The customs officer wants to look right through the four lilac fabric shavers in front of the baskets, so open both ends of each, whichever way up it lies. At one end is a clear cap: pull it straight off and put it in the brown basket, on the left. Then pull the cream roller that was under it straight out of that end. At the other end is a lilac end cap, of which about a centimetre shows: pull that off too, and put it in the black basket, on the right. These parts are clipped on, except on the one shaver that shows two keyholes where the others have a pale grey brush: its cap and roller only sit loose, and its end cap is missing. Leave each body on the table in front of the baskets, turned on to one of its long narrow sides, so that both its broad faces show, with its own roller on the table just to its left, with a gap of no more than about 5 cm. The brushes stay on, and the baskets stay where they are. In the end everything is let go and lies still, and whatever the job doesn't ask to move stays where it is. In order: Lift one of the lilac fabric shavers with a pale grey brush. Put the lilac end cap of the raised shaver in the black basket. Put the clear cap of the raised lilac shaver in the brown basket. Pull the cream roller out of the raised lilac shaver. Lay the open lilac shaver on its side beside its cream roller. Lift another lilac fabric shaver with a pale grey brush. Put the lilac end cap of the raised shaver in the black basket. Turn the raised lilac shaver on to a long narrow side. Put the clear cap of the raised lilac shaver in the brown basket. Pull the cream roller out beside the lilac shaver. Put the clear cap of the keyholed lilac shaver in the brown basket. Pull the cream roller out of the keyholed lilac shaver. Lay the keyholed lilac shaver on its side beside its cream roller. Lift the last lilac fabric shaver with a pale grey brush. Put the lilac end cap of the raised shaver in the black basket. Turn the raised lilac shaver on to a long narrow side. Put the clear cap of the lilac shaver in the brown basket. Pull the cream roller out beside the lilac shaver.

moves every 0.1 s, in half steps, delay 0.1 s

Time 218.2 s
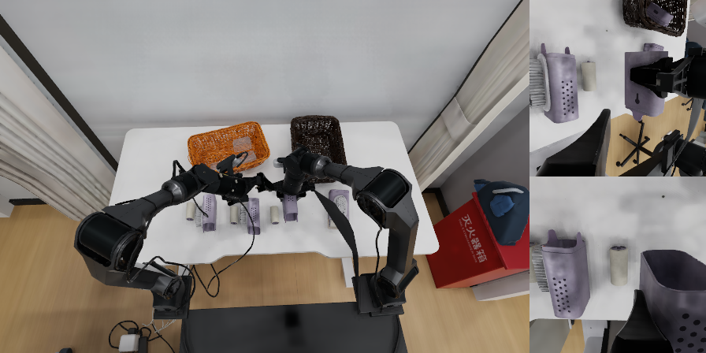C559 R525722363496600499600504506042 L498695353567572520573431501099

R509508498499500493490
R506506501
R504506499
R504506499
R504506499
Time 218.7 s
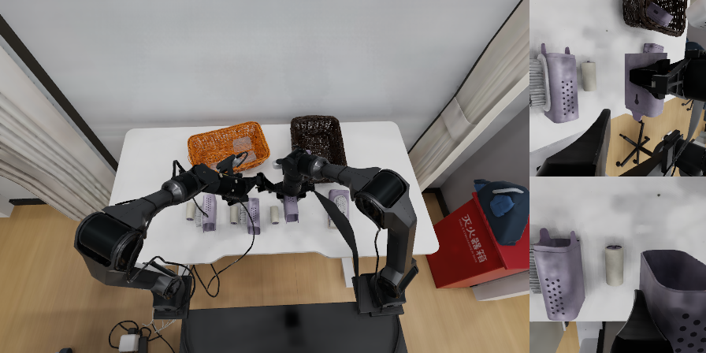C559 R525723363499600499600501506042 L498695353567572520573431501099

R504506499
R503504500
hold
hold
hold
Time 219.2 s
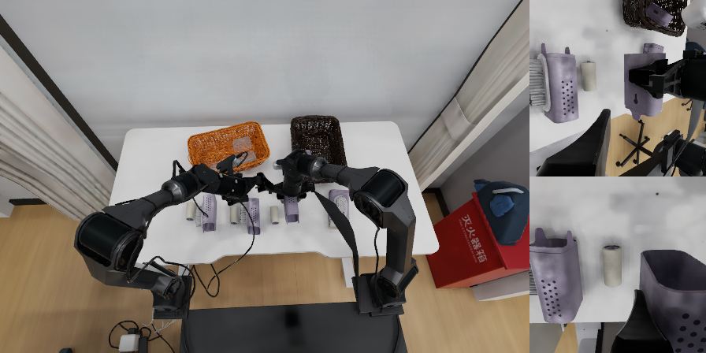C559 R526723363500600498600500506042 L498695353567572520573431501099

hold
R502526499
R503552500
R504576499
R504588499
R503568500
R503560500
